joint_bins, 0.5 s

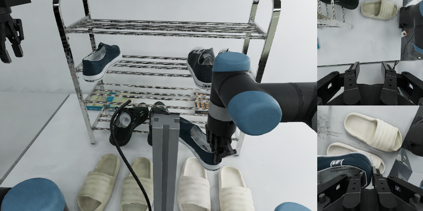R joints -171 -130 135 -94 -92 77, 192 -144 225, -2 -4 -100, -93 -37 3, 8. L joints -174 -111 90 -68 -90 -262, 293 464 472, -3 -1 -100, -100 2 3, 42. Camera -244 -20 693, 82 9 -57, 10 -99 0

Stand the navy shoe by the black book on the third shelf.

169 154 80 148 130 183 1 128 128 128 128 128 128 126
